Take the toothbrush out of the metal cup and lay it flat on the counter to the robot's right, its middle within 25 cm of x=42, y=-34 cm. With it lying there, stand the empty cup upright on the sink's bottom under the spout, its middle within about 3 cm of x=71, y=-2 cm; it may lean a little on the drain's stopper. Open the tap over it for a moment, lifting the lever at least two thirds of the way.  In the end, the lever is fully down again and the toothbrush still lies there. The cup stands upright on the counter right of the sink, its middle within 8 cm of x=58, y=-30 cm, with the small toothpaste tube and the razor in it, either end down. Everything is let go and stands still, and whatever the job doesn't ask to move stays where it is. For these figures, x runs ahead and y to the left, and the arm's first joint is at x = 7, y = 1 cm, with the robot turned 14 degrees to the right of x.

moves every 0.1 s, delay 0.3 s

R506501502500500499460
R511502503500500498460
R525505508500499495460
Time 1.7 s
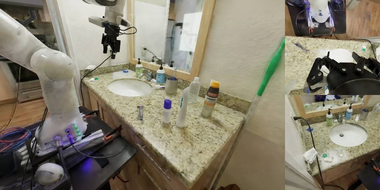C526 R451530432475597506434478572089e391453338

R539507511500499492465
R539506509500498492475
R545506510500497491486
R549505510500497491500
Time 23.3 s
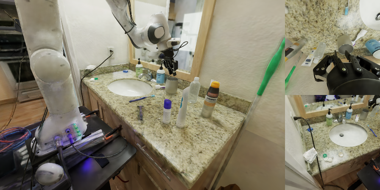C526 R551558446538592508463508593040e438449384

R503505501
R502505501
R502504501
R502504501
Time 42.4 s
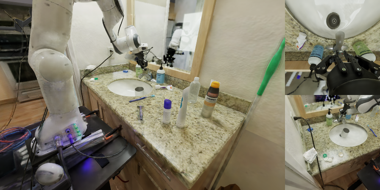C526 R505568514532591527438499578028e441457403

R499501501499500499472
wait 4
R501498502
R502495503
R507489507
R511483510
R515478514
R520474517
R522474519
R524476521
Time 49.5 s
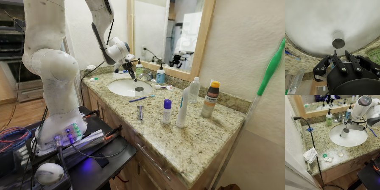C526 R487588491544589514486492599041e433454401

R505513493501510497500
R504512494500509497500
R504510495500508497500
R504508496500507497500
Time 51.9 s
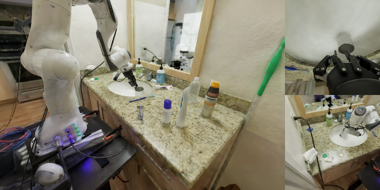C526 R489599487547588507505489599041e435459408

R500499498
R500499498
R500499498
R500499499
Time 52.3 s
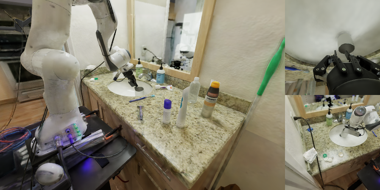C526 R489599487548588506506489599041e435459409

hold
hold
hold
hold
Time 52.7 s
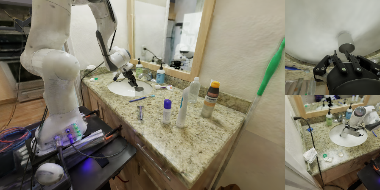C526 R489599487548587506506489599041e435459409

R501502499
R503505499
R506513500502500500500
R508521501503500501500
R510529504504499501500
R511535507504499502500
R510534509503499503500
R508531511503499503500
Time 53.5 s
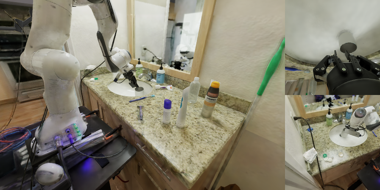C526 R491602485550587507507488599041e436460410

R505524512502499503500
R503518511502499502500
R501512509502499502460
R499508508502499502460
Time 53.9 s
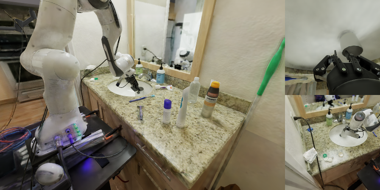C526 R495610485549587508507487599041e439464415

R498506507502499502464
R498505506502499503474
R498505505502499503484
R498505504502499503494
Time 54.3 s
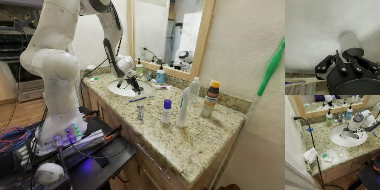C526 R495612486550586508507487599017e440466417

R498505504502499503495
R498505504502499503495
R498505504502499503495
R497505504502499502495
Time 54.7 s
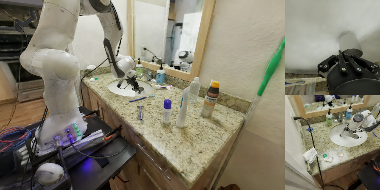C526 R495612487550586508507487599006e440466417

R497505504502499502495
R498505504
R498505504
R497500503
R497495503
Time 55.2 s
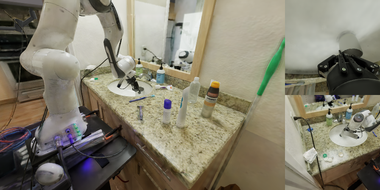C526 R495612487549587509507486599006e440466416

R493483499
R489471496
R483460492
R478453486
R478458484
R481465482
R486477484
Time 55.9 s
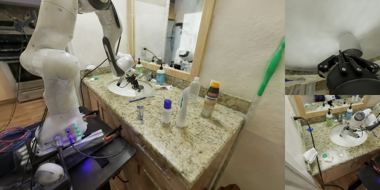C526 R494605488549586511506484598006e438463413

R490486487497500502495
R493492490497500502495
R495494493497500501495
R496495494
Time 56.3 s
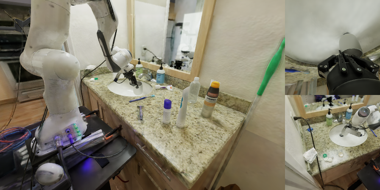C526 R490598485549587512506483598006e435458407

R496494495
R496494495
R496494495
R496494495
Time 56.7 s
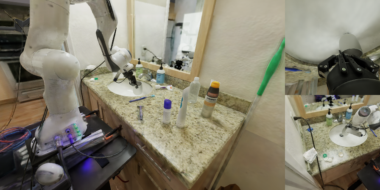C526 R490598484548587511506484598006e434457406

R496494495
R496494495
R496494496
R498495496
R499497497
R500499498
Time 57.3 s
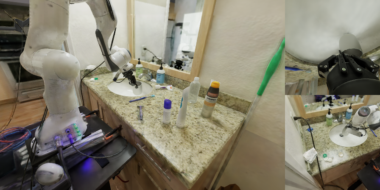C526 R489597484548587510506485599006e434457406

hold
hold
hold
hold
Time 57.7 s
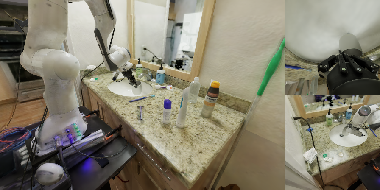C526 R489597483548587510506486599006e434456405

hold
hold
hold
hold
hold
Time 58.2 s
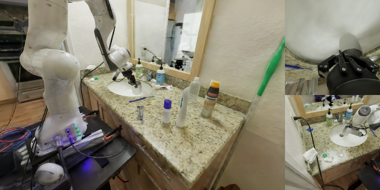C526 R489597483548587509506486599006e434456405

hold
hold
R498496497500501501495
R497491494500503501495
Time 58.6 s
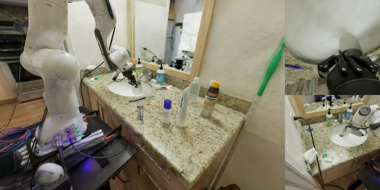C526 R489597483548587509506486599006e434456404

R498478485499508502495
R499465476498512502495
R505450465497516503495
R510440458497519503495
R515434453497521503495
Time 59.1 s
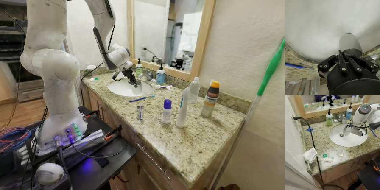C526 R489593481547588505513487598006e432454400

R518433451497522503495
R524442451497522504495
R530451451497522504495
R535469457498520504495
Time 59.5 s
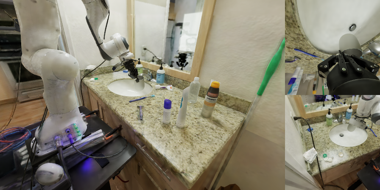C526 R494575469543590492534492594006e426448389

R540482464498518503495
R542492470498516503495
R533497482498511502495
R535500484498511501495
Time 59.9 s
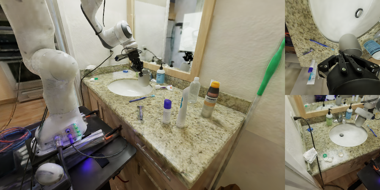C526 R502563454536591481553496584006e422445379

R538502484498512501495
R543503480497514502495
R539503484498512502495
R541504483497512502495
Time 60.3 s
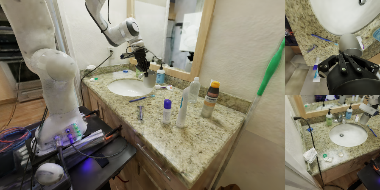C526 R510562446532592476563499578006e424446379

R543504482497513502495
R546505479497515502495
R540504484497512501495
R538509485497511501495
